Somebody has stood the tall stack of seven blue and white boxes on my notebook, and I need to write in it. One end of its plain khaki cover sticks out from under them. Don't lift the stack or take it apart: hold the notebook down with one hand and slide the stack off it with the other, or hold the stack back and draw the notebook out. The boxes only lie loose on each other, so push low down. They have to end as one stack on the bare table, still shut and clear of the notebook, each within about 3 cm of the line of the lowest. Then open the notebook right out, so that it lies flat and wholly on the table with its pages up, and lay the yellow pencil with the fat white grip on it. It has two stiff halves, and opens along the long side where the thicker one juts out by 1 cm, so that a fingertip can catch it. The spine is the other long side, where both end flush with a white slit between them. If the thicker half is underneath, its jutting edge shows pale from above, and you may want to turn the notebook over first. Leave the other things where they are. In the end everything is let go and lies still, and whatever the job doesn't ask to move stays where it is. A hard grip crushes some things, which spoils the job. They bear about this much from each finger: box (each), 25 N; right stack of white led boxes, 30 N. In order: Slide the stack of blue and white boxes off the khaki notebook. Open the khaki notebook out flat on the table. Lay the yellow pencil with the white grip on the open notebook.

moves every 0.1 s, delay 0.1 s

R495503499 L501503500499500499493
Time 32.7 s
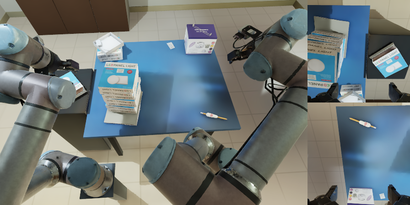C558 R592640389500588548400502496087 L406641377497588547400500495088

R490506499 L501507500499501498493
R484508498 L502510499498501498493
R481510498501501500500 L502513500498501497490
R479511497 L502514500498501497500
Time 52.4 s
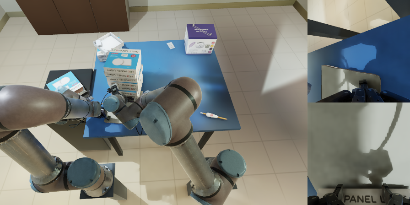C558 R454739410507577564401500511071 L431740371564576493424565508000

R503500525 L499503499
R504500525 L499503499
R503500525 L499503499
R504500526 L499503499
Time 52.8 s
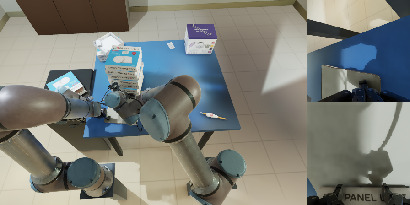C558 R455739415507577564401500511071 L431740371564576493424564508000

R503500525 L499503500
R503500525 L499503500
R503501525 L499503500
R503502525 L499503500
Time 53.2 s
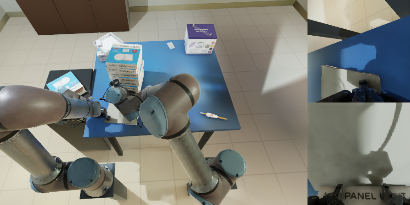C558 R455739421507577564401500511071 L431740371564576493424564508000

R503503524 L498503499
R503503519 L499503499
R503503517 L499503499
R502503516 L499503499
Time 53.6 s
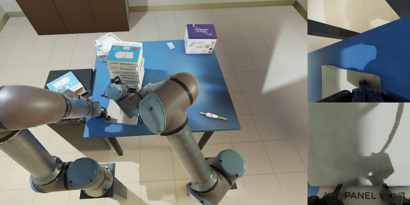C558 R456740427507577563401500511071 L431740371564576493424565508000

R502502517 L499503499
R502503517 L499503499
R502503516 L499503499
R502503514 L499503499
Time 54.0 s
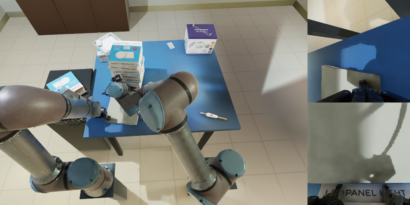C558 R456740430507577564401500511071 L431740371564576493424564508000

R502502512 L498503499
R502502511 L498503499
R501501510 L498503499
R501501510 L498503499
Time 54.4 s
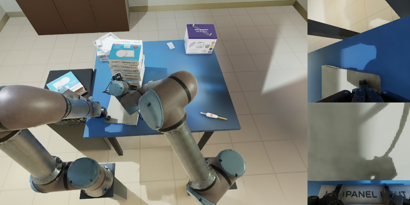C558 R456741434507577564401500511071 L431740371564576493424565508000

R501500509 L499503499
R501500509 L499503500
R501500508 L499503500
R501500507 L499503500
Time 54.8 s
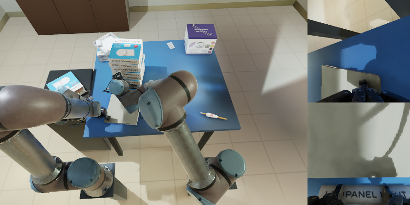C558 R457741435507577564401500511071 L431740371564576493424565508000

R501501506 L499503499
R501501506 L499503499
R501501506 L499503499
R501500505 L498503499
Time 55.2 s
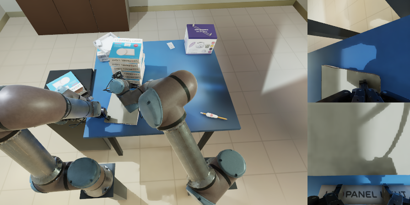C558 R457741437507577564401500511071 L431740371564576493424565508000

R501500505 L498503499
R501500505 L498503499
R501500505 L498503499
R501500505 L499503499
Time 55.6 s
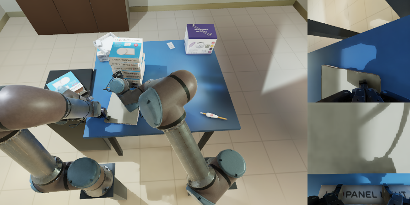C558 R457741438507577564401500511071 L431740371564576493424565508000

R501501505 L499503499
R501501505 L499503499
R501501505 L499503499
R501501504 L498503499
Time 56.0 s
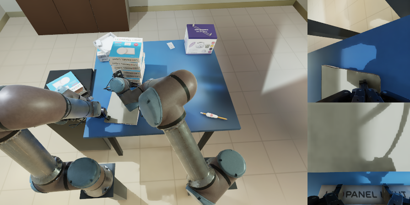C558 R457741439507577564401500511071 L431740371564576493424565508000

R501500503 L498503499
R501500502 L498503499
L498503499
L499503499
L499503500
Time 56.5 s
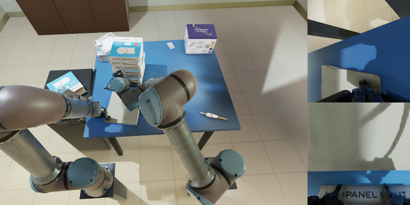C558 R457741439507577564401500511071 L431740371564576493424564508000

L499503500
L499503500
L499503499
L499503499
L499503499
L499503499
L498503499
L498503499
R502498496499500501490 L498501499
R504495491498499502490 L498499499
R506493486497499503490 L499497499
R506489481496499503490 L499495500
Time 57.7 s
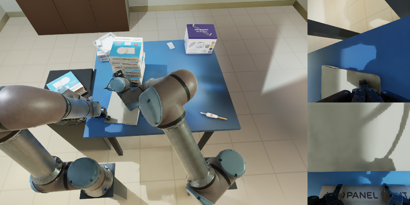C558 R458741439506577563401500511068 L431740371564577493424564508000

R506488479495499504495 L499494501
R507488478495499504500 L499492501
R507488478494499504500 L499492501
R506489481495499504500 L500492501
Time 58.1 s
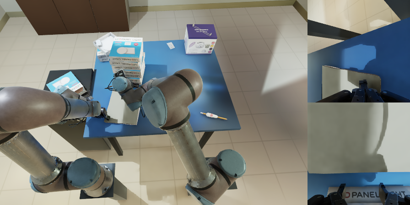C558 R459739434504580560401497510061 L431739371564577493424564508000

R508492481494499505487 L499494507501500500514
R509494482493498506487 L499495513501500500506
R511496481491498507487 L498496518501500500506
R512497481490498507490 L498497522500500500506
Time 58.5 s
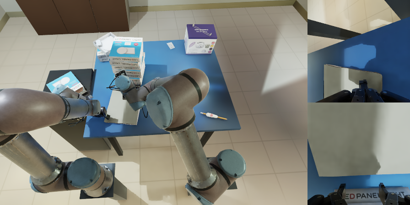C558 R461737430500583556401494509057 L431738372564577493424564508003

R513498481490497508494 L498497524
R510498485492498506500 L498498519
R510499485492498506488 L498498519500500501507
R510499485492498506488 L498498520500500501507
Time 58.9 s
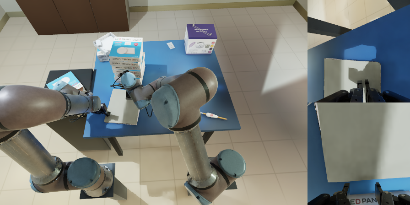C558 R464737425494587548401489508048 L430737378564577493424564508006

R511500484491498507488 L498498522500500501507
R512500483490498507490 L498498523500500501507
R513500483489498508493 L498498524
R510499487492498506500 L498498519
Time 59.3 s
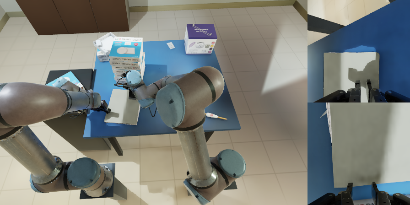C558 R467737422489590542401485507035 L430737382563577493423564508013

R510499486492498506487 L498498519500500501506
R510499486492498506487 L498498520500500501506
R511500485491498507487 L498498522500500501506
R512500483490498508490 L498498523500500501506
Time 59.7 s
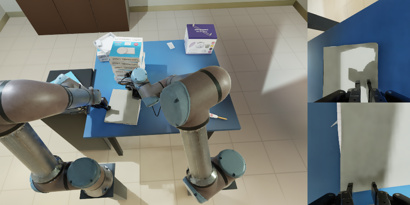C558 R470737419483592534402480507029 L429736388563577493423563508016

R513500483490498508494 L498498524
R510499486492498506500 L498499519
R510499486492498506487 L498499519500500500507
R510499486492498506487 L498499519500500500507
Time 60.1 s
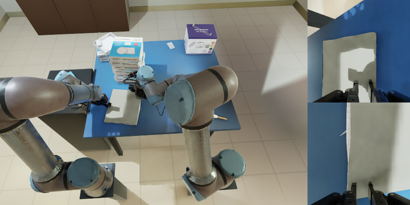C558 R473737415478594527403475507022 L429736392563578493423563508019

R510499486491498507487 L498498520500500500507
R511500486491498507490 L498498521501500501507
R510500486492498507494 L498498520
R509499487492498506500 L498498519
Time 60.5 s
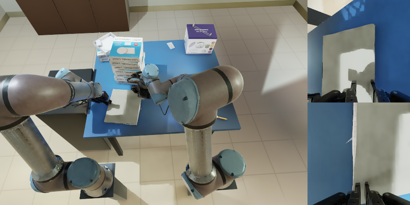C558 R475737412472594519405470508009 L428736397562578493423563508026

R507499489494498505500 L499499515
R506500489495499504490 L499500513500500500509
R505501489495499504490 L500501512500500500509
R505501489496499503490 L500501511500500500509
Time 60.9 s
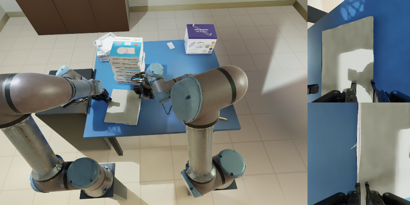C558 R477737409468594514406467508010 L428736401562578494422562508026

R504501490496499503490 L500501510500500500509
R504501490497499503495 L500501509500500501505
R503501491497499503500 L500501508
R503501492497499502500 L500501508
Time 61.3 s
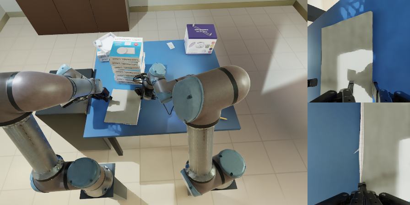C558 R478738407466594511407465509000 L428736403562578494422562508035

R503501492497499502500 L500502507
R503501493498499502500 L500501507
R502501493 L500501506
R502501494498500502500 L500501506
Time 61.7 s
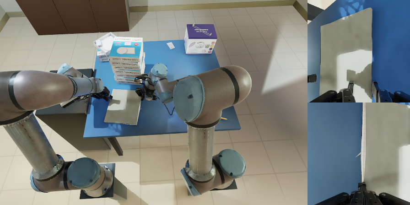C558 R479738406465593508407464509000 L428737405562579494422562508035

R502501495 L499501505
R501500496 L499501504
R501500496 L499501504
R501500495498499501500 L499500504
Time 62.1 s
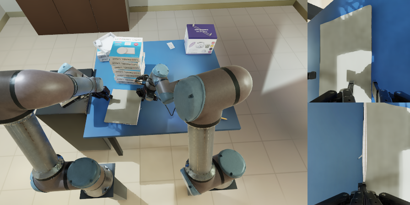C558 R480739404464593507407463509000 L428737406562579494422562508035

R501500495 L500500504
R501500495 L500500504
R502500495 L500501504
R502500496499500501500 L500501504
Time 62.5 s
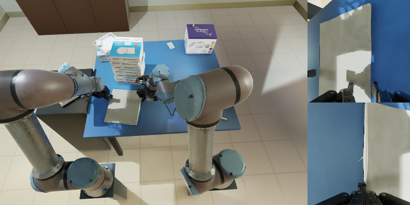C558 R480739404463593506408463509000 L428737407561579494422562508035

R502500496499500502500 L499501504
R501500496 L499500504
R501500497 L499500503
R500499498 L499500502
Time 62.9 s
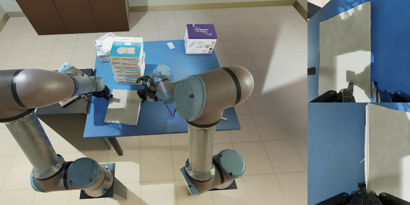C558 R481739403462593505408462510000 L428737407561579494422562508035

hold
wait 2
R500502499499500498500 L500503501
R500504499499500495500 L501505500
R500505500499500495500 L501505500
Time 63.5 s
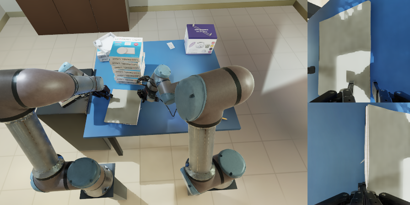C558 R481739402462592505408462510000 L428738408561579493422562508035

R499506500499500496500 L502506500
R499508500 L502507499
R499507500 L502506499
R499506500 L503505499
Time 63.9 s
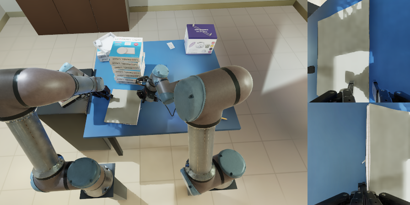C558 R481740402465594504407465510000 L428739408561579494422562508035

R499505501 L504503499
R498504501 L505502498
R498503501 L506501498
R498503501 L507501498
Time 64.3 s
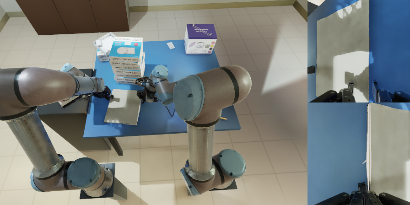C558 R480741402466594504407465510000 L429740408561579494422562508035

R498502501 L507501499
R498502500 L506500499500500498500
L505499499499500496500
L504498499499500493500
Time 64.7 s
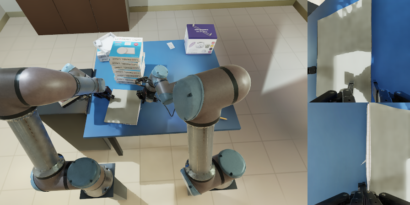C558 R480742402466594504407465510000 L430740408562579494422562508035

L503497499499500491500
L502496499499500491500
L502495499499500491500
L502495500499500492500
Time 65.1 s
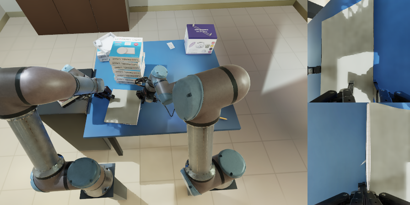C558 R480742402466594504407466510000 L431739407566575493426567508035

L501496500499500493500
L501496500499500494500
L501496500499500495500
L501496500499500496500
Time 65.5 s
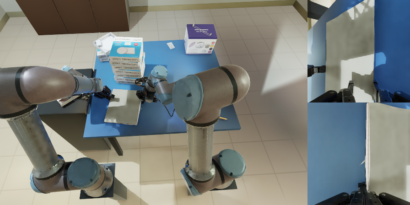C558 R480742402466594504407466510000 L431738407571570492430571508035

L501495500499500496500
L501495500500500496500
L501496500500500497500
L501497500
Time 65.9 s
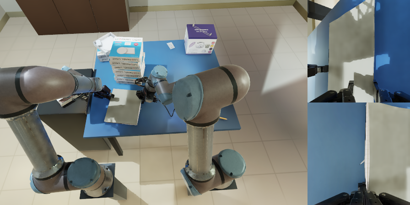C558 R480742402466594504407466510000 L431737407573568492432573507035

L501498500
hold
hold
hold
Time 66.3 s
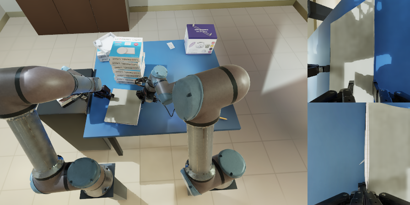C558 R480742402466594504407466510000 L432737407574567492433574507035

L502496500499500497500
L504493499499501494500
L507488499499501493500
L509484499499501494500
L509483499499500495500
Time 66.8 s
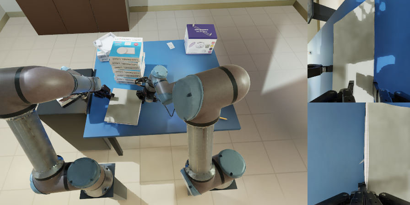C558 R480742402466594504407466510000 L432735407576564491436577507035

L509480499
L510478499
L510477499
L510477499
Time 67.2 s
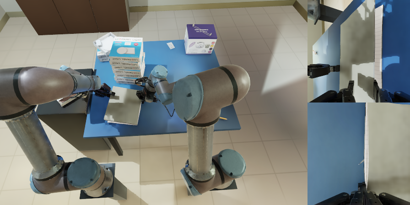C558 R480742402466594504407466510000 L435730407578561491439579507035

L510477498
L509480498
R501495499500500501500 L509480498
R501491497500500503500 L510480498
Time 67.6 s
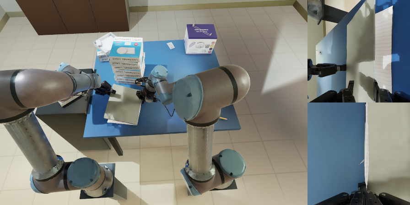C558 R480742402466594504407466510000 L437725407579561491439579507035

R502486495501500504500 L511479498
R503483494501500505500 L512479498
R503482494501500506500 L512478497
R503481494501500506500 L513478497
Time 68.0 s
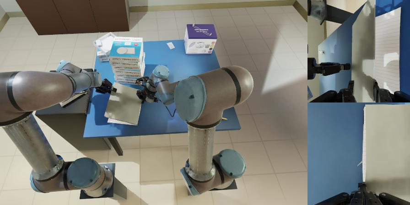C558 R480739401463593504408463510000 L439721407579561491439579507035

R503481494501500506500 L513478497
R503483495501500505500 L511481497
R503483494501500505500 L512482497
R503483494501500506500 L513482497500501501500
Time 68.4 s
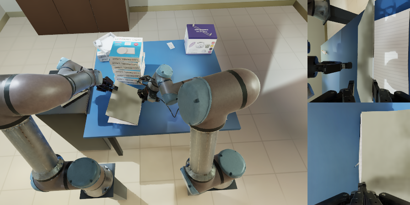C558 R481734399458591504410458510000 L442715406579561491439579507035

R503482493501500506500 L514482497
R503481493501500506500 L515482497
R503480493501501506500 L516481497501500502500
R503480493501501506500 L516481498
